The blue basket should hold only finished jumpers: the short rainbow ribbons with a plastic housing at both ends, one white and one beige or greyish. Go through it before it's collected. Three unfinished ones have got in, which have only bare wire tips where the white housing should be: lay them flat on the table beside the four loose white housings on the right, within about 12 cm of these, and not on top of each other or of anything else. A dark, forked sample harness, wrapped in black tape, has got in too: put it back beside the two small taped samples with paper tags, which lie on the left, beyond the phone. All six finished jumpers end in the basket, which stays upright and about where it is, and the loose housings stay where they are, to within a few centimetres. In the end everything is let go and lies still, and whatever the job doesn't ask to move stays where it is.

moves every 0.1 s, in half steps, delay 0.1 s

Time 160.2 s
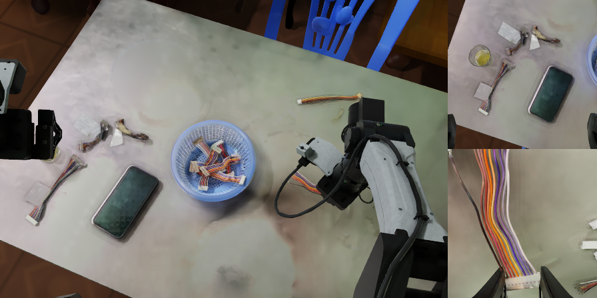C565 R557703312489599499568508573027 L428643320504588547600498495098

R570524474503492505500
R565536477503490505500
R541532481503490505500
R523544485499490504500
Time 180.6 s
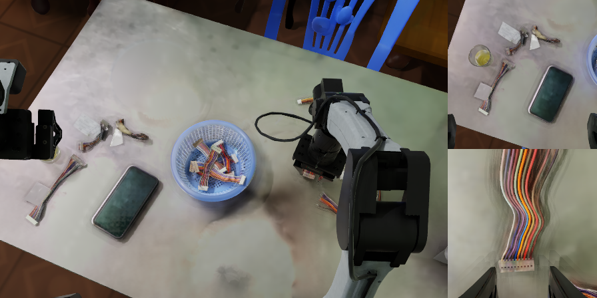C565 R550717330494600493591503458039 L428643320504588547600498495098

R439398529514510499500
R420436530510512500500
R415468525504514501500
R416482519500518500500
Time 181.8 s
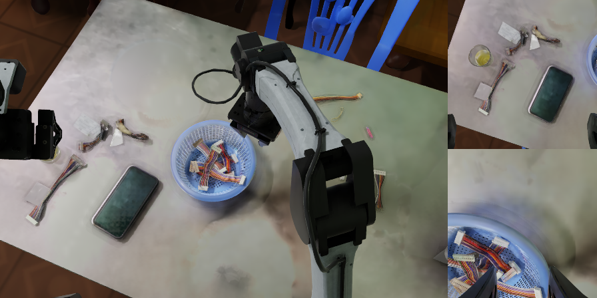C565 R515699343496600500586504450040 L428643320504588547600498495098

R434488515500516498500
R420488520502516498500
R441494512502514500500
R450506506497514496500
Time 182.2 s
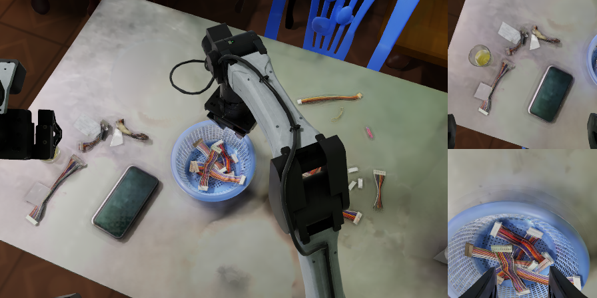C565 R504698347496600501584504446040 L428643320504588547600498495098

R458512502493516495500
R464518505495514495500
R474526493493512495500
R485524489493510495500
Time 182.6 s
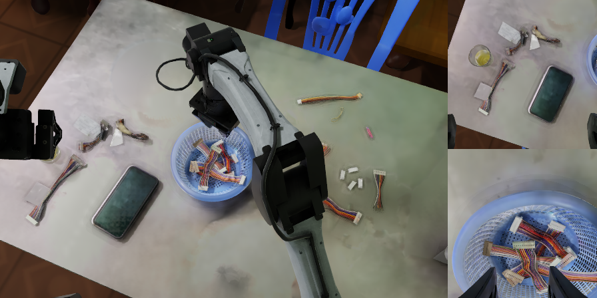C565 R498701348498600498582500442040 L428643320504588547600498495098

R493522487493508495500
R494520489495506495500
R493520487495506495500
R493518487495504497500
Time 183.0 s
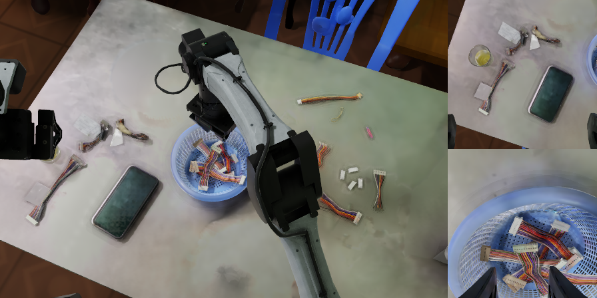C565 R497704347500600495580497440040 L428643320504588547600498495098

R497520486493504495500
R501524485491506496500
R499528486491506496500
R499520486493504497500
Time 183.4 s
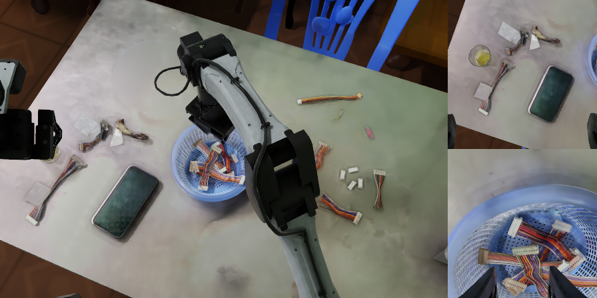C565 R497706347501600494579495439040 L428643320504588547600498495098

R500512488495504497500
R500510488495504497500
R500508488495504497500
R498508488
R498508488
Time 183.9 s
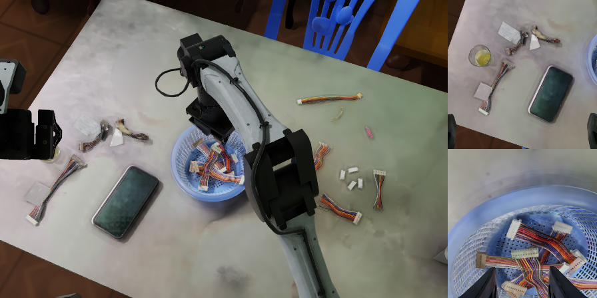C565 R497707347501600493579495439040 L428643320504588547600498495098

R498508488
R500508490
R500506492
R503504495
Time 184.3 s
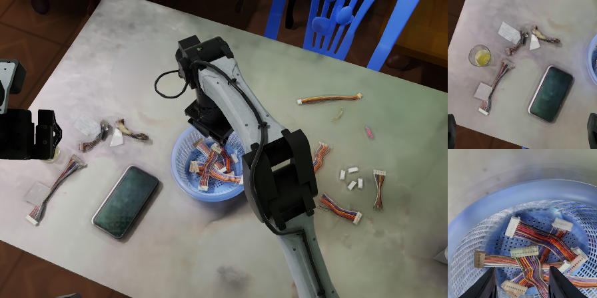C565 R497707346502600492578494438040 L428643320504588547600498495098

R502502498
hold
hold
hold
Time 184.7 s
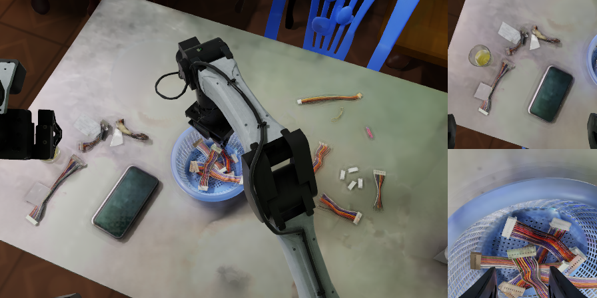C565 R497708345502600491578492438040 L428643320504588547600498495098

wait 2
R500502500
R502508498502498502500
R502520491
R502518491505496505500
R499496496507496507500
R496476503512496508500
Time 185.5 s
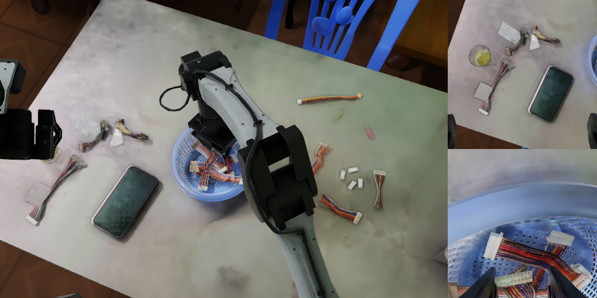C565 R499717342505599486578487438040 L428643320504588547600498495098

R492466512515496511500
R490468512515496511500
R490474512512496510500
R490478512510496508500
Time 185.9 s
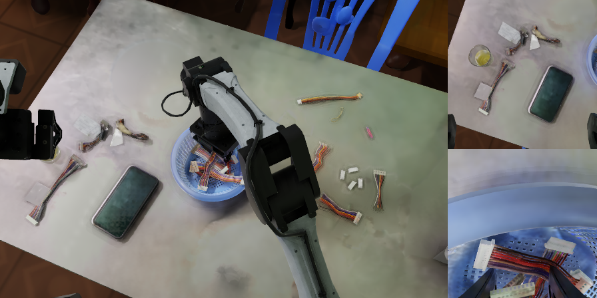C565 R499719341504599487578489438040 L428643320504588547600498495098

R490480512510496508500
R490484512510496508500
R490486512510496508500
R490486512509496506500
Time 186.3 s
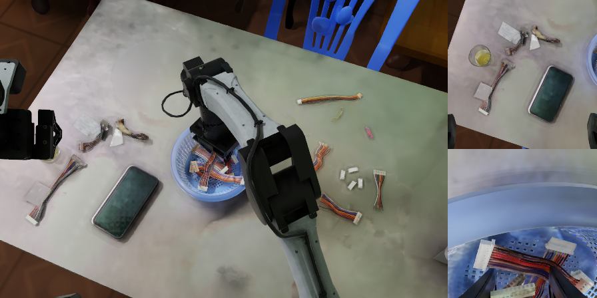C565 R499719341504599488578489438040 L428643320504588547600498495098

R490484512507496507500
R490484512507496507500
R490484512507496507500
R490484512507496507500
R490484512507496507500
R493486507507498505500
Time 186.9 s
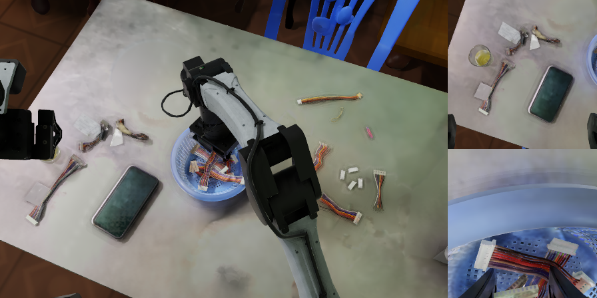C565 R498719342503599490578491439040 L428643320504588547600498495098

R495486505505500505500
R498488498
R499490496
R500490498
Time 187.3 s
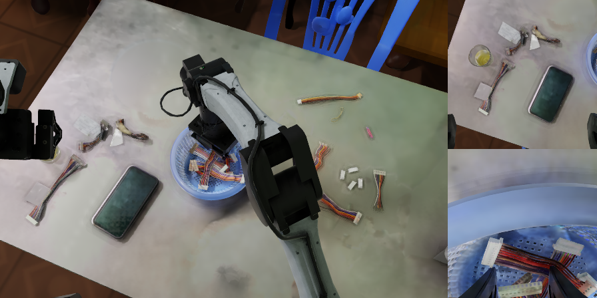C565 R497718343501600492579494439040 L428643320504588547600498495098

R500492500
R502496500
hold
hold
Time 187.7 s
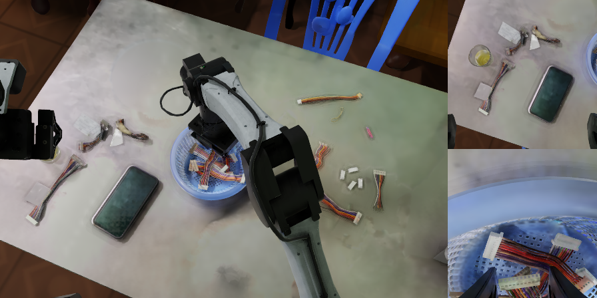C565 R497717343501600492579495439040 L428643320504588547600498495098

hold
hold
R500500500500500500494
R500500502500500500494
R500500502500500500489
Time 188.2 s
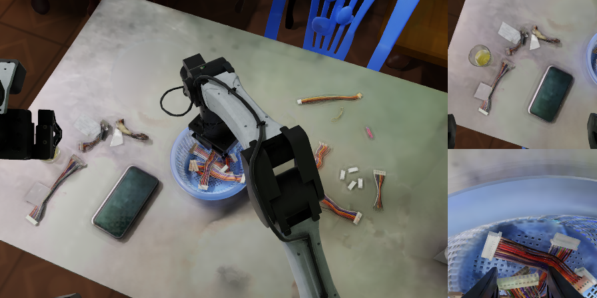C565 R497717343501600492579495439036 L428643320504588547600498495098

R500500502500500500489
R500500502500500500489
R500500502500500500489
R500500502500500500489
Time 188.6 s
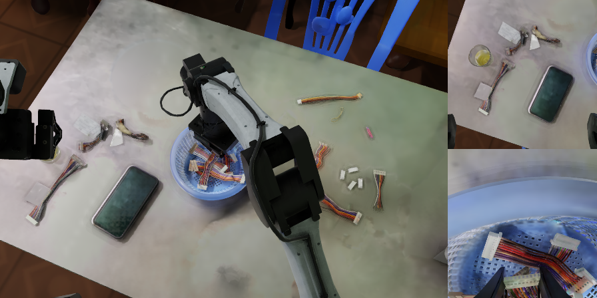C565 R497717343501600492579495439025 L428643320504588547600498495098

R500500500500500500494
R500500500500500500494
R497486507500500500494
R498472513500500502504
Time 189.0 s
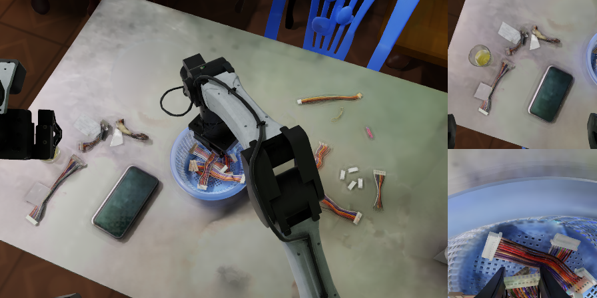C565 R497717343501600492579495439025 L428643320504588547600498495098

R502456518495502505500
R507454513487502505500
R507482513489502504500
R506520511490502502500
